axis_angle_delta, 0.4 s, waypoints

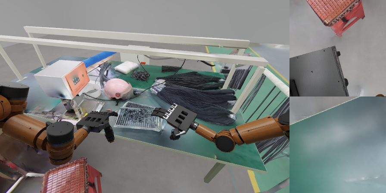R 589 -157 128, 13 3 -99, -97 -21 -14, 150, tips -94 -45 167, -183 -206 116, -160 -231 112, -37 -91 42, -19 -109 35. L 550 216 129, -20 -23 -95, 85 43 -29, 151, tips -93 46 167, -184 208 114, -160 232 110, -37 90 43, -19 109 35. Base. Head 0 39. Camera 95 -1 787, 78 0 -63, 0 -100 0

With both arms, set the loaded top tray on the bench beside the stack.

right position: 0.0 0.0 0.0; thumb: 0.0 0.0 0.0; index: 0.0 0.0 0.0; middle: 0.0 0.0 0.0; ring: 0.0 0.0 0.0; little: 0.0 0.0 -0.1
left position: 0.0 0.0 0.0; rotation: -0.20 0.79 0.58 0.1; thumb: -0.1 0.0 0.0; index: 0.1 0.0 0.1; middle: 0.1 0.0 0.1; little: 0.0 0.0 -0.1
base: 2.0 0.2 0.0
